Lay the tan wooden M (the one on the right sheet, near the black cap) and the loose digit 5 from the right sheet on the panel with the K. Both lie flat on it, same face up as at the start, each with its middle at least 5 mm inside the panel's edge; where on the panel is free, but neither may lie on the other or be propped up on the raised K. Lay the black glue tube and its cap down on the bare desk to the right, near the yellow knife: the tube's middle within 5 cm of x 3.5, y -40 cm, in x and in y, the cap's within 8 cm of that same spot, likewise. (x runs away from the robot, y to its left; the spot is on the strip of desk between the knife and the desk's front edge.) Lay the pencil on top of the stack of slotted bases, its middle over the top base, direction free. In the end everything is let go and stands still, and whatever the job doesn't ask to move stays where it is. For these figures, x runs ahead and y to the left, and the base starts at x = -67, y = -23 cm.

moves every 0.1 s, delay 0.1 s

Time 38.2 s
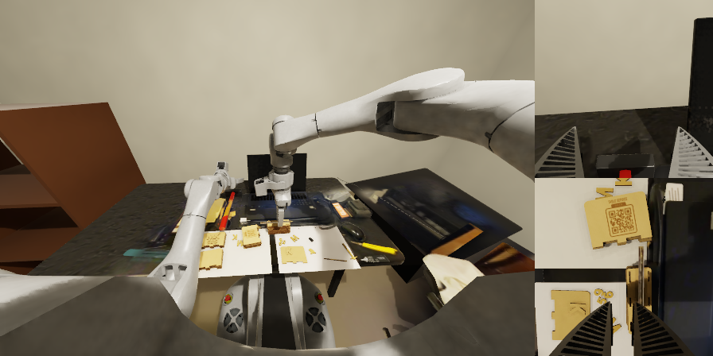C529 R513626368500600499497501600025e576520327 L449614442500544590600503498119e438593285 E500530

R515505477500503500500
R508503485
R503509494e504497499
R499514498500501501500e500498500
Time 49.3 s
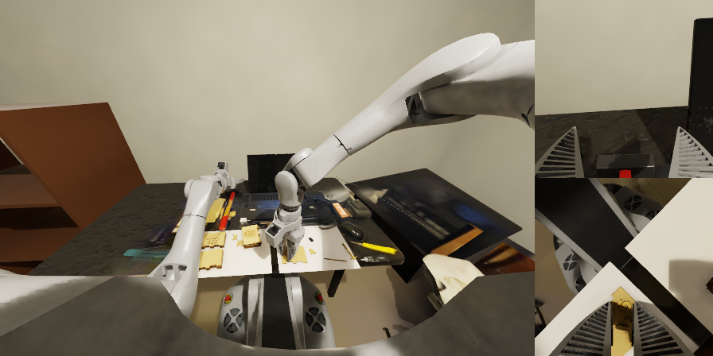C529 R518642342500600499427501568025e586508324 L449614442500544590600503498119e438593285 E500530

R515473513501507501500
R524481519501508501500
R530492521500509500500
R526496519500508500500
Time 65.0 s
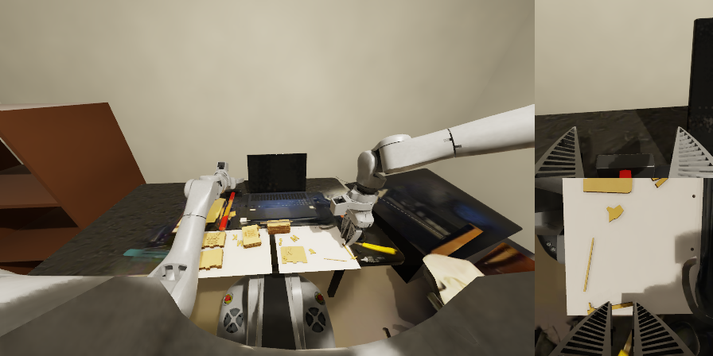C529 R576635354498600501499499600026e624516294 L449614442500544590600503498119e438593285 E500530

R472506503499517499500
R472506504499517498500
R472506503498518498500
R472507503498518499500
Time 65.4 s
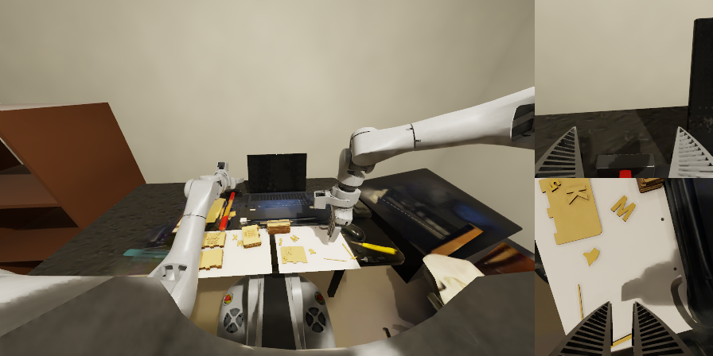C529 R561635358498600501529499596026e614522307 L449614442500544590600503498119e438593285 E500530

R472507503498518499500
R472507503499518498500
R472507504499517498500
R471507504498517499500e471500518
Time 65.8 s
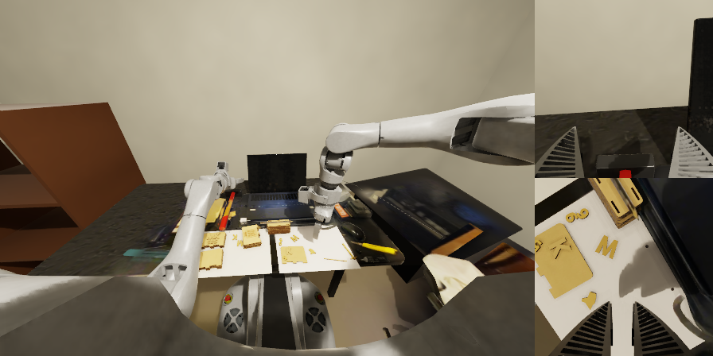C529 R548636360499600501554500584026e603528316 L449614442500544590600503498119e438593285 E500530

R472504507499516499500e475486516
R475497517503514499500
R479497515503511500500
R490499508501506500500
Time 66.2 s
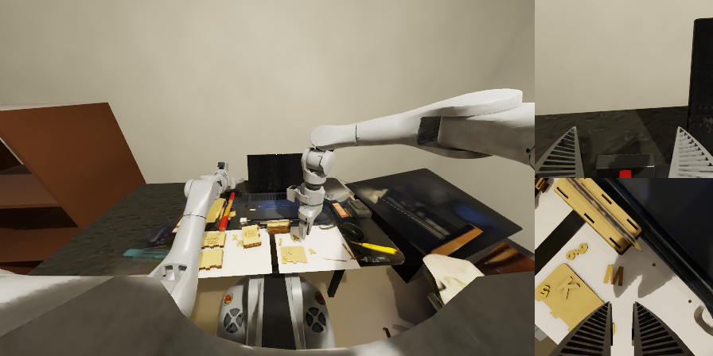C529 R538637361499600499569501573026e595527321 L449614442500544590600503498119e438593285 E500530

R493500506501505499500e490485505
R492500505501506499500e489482505
R488495510502505500500
R492497508501504500500
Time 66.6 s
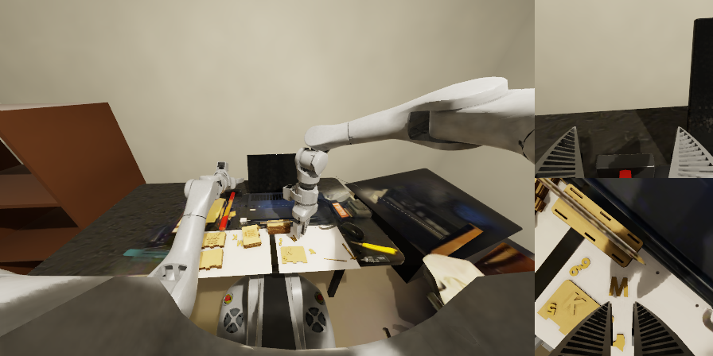C529 R534637362499600499574501567026e591523323 L449614442500544590600503498119e438593285 E500530

R495500505501504499500
R496501504501504499500
R496500505501504500500
R496500505501504500500e494491502
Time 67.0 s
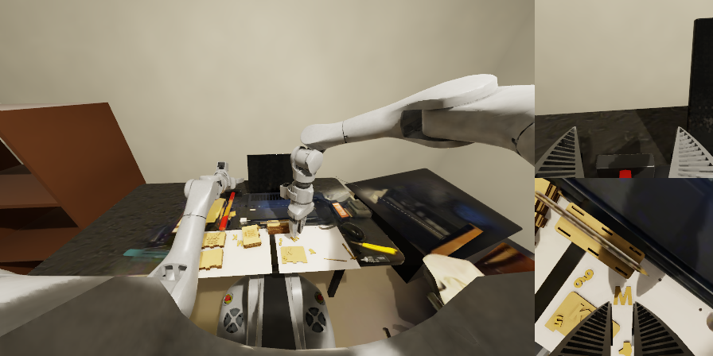C529 R530637364499600500578501562026e588522324 L449614442500544590600503498119e438593285 E500530

R498500504e494490502
R498498504
R501499503
R502500501
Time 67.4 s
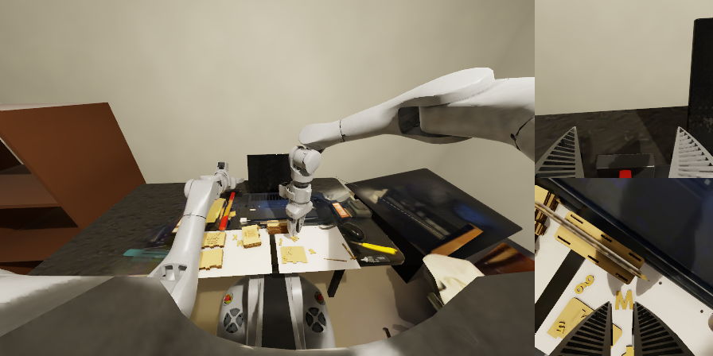C529 R529637364499600500580501560026e587520325 L449614442500544590600503498119e438593285 E500530

R502500501
R502501501
R502501501
R502501501
R502501501
R502501501
R502501501
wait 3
R501506501500500500516
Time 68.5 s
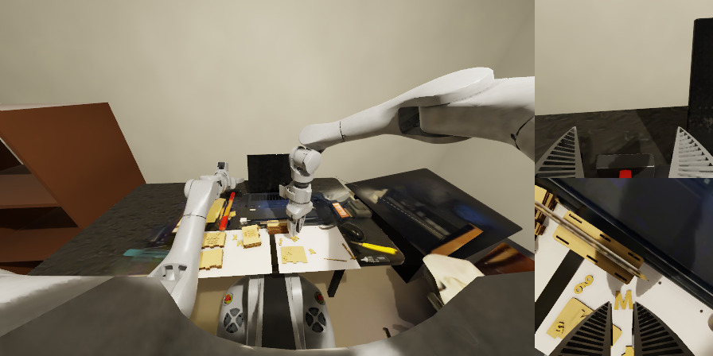C529 R530637365499600501580501560026e587520325 L449614442500544590600503498119e438593285 E500530

R501511502500499500516
R500514500499499499508
R499512498
R500508498
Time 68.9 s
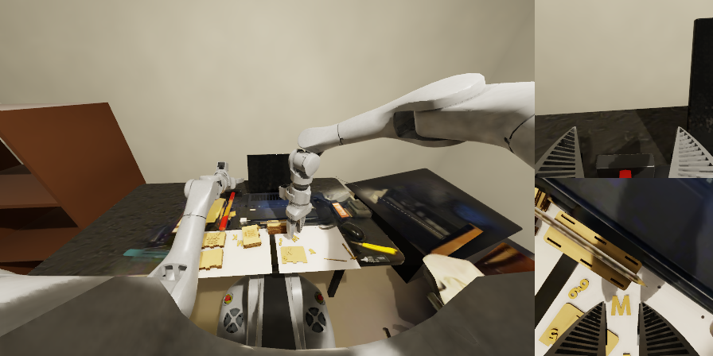C529 R530640366499600501580500561040e586522325 L449614442500544590600503498119e438593285 E500530

R501507498
R501508498
R500509498
R500507498
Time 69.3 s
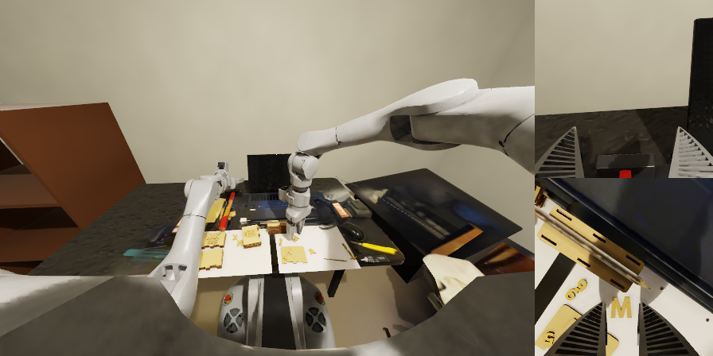C529 R530643366500600500579500561040e585524325 L449614442500544590600503498119e438593285 E500530

R500505498
R500504499
R501504499e500497500
R501504499e500496500
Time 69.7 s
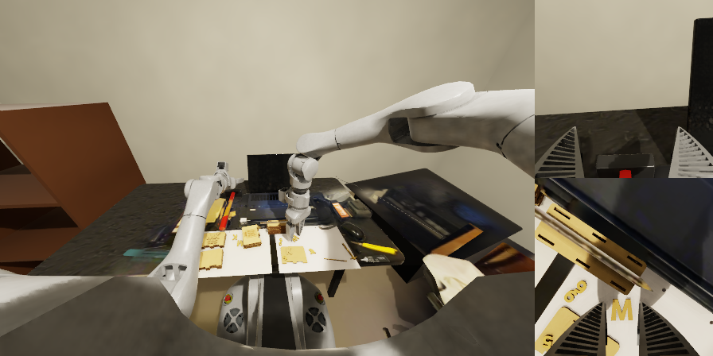C529 R530644365500600500579500561040e585524325 L449614442500544590600503498119e438593285 E500530

hold
hold
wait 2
R500500500500499500495
R500500500500499500495
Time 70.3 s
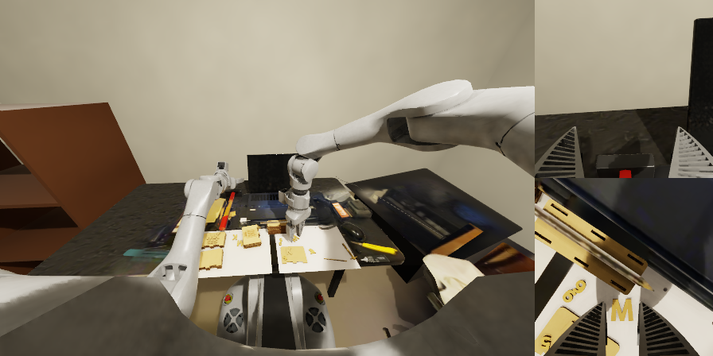C529 R530645365500600500579500561038e585524325 L449614442500544590600503498119e438593285 E500530

R500500499500500500492
R500500499500500500492
R500500499500500500492
R500500500500500500492
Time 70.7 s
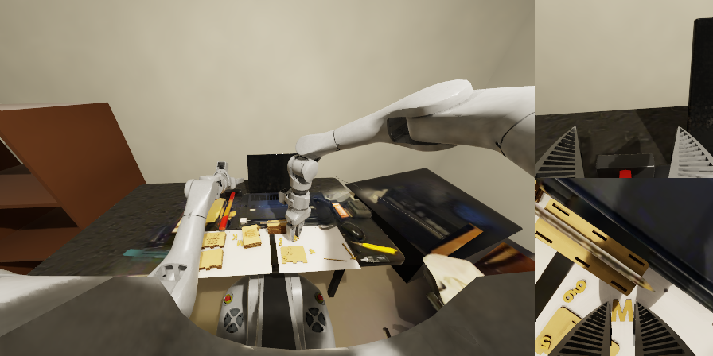C529 R529645365500600500579500561027e585524325 L449614442500544590600503498119e438593285 E500530

R501500500500500500492
R501500500500500500492
R501500500500500500495
R500500500500500500495
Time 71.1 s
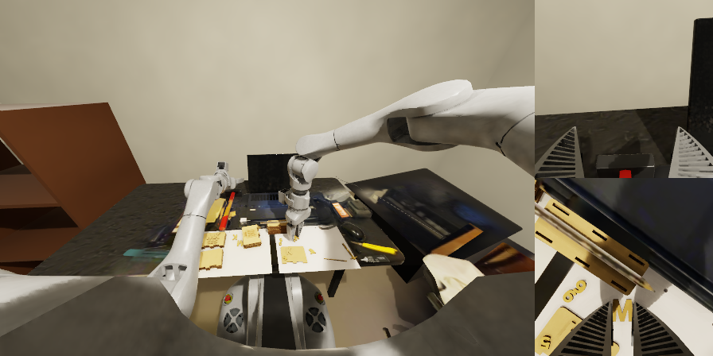C529 R530645365500600500579500562024e585524325 L449614442500544590600503498119e438593285 E500530

R500500500500500500506
hold
hold
hold
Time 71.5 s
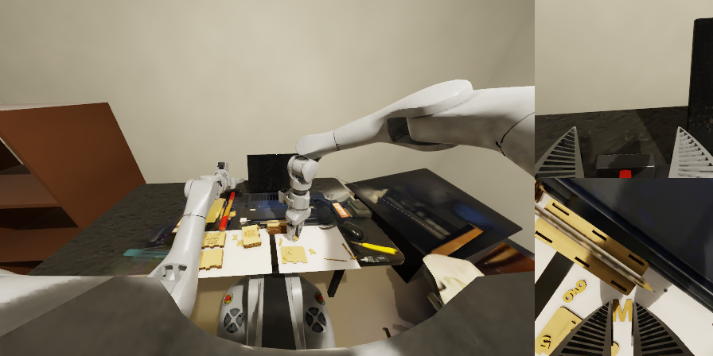C529 R530645365500600500579500562024e585523325 L449614442500544590600503498119e438593285 E500530

R500496500
R500493500
R500489499
R500486499
R500490500
R499495500
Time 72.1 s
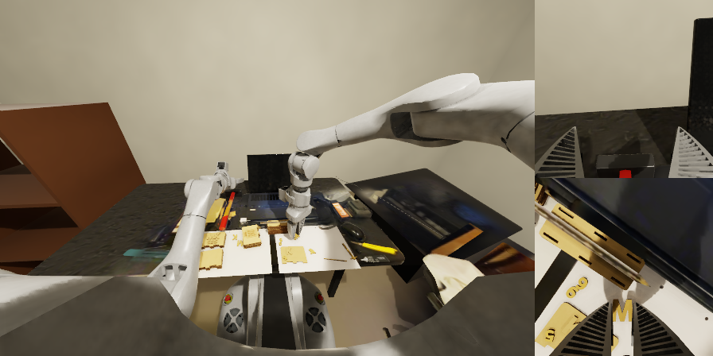C529 R530641365500600500579500562024e585522325 L449614442500544590600503498119e438593285 E500530

R498498499
R498499499
R498499499
R498498499
R498498499
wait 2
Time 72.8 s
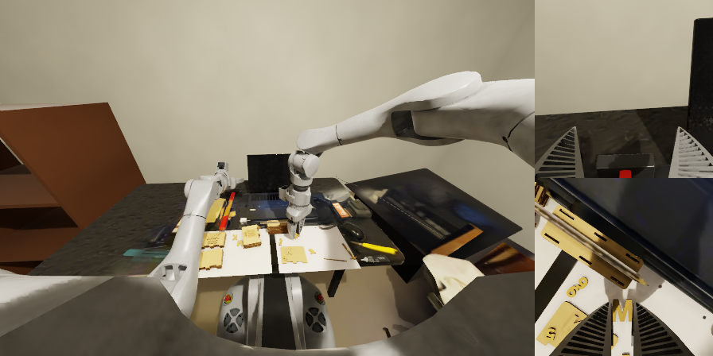C529 R530641365500600500579500562024e586521325 L449614442500544590600503498119e438593285 E500530

hold
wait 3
R501500485
R502500470
R504501468
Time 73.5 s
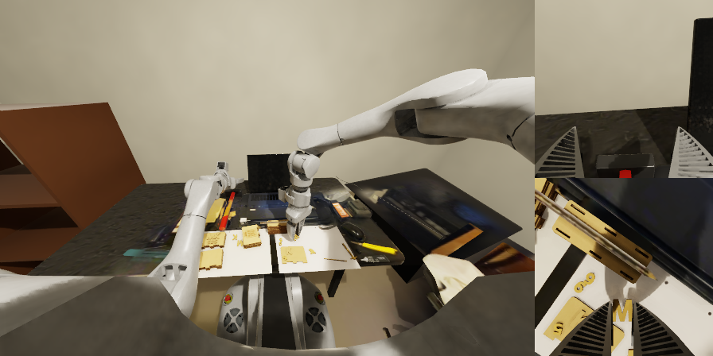C529 R529640359500600500578500562024e588520324 L449614442500544590600503498119e438593285 E500530

R503501477
R503502482
R503502483
R503502485
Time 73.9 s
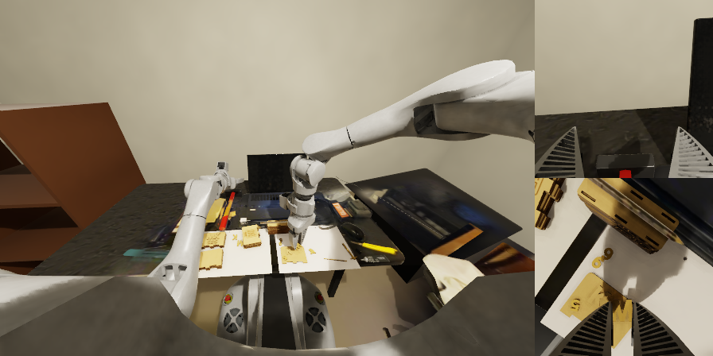C529 R530640351499600500578500562024e593518322 L449614442500544590600503498119e438593285 E500530

R503502488
R503503490e508503496
R503502493e506503497
R500504495
